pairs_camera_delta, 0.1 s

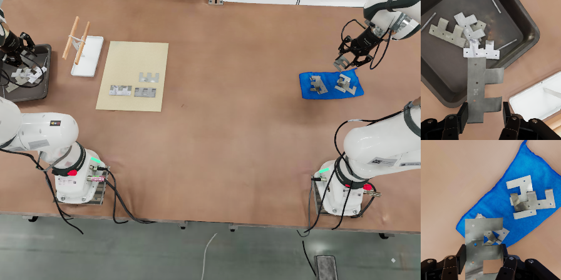R 576 -338 1133, -32 40 86, 70 71 -7, 51. L -747 -334 1078, -2 22 98, 48 -85 20, 51. Camera 1067, 2 -37 -93

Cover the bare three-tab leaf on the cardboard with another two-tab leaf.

R: position x=-36 y=-13 z=-7 rotation rx=+4.2 ry=-8.5 rz=-3.7 grip=-19 | L: position x=+39 y=-10 z=-12 rotation rx=-0.1 ry=-0.3 rz=-2.1 grip=-19
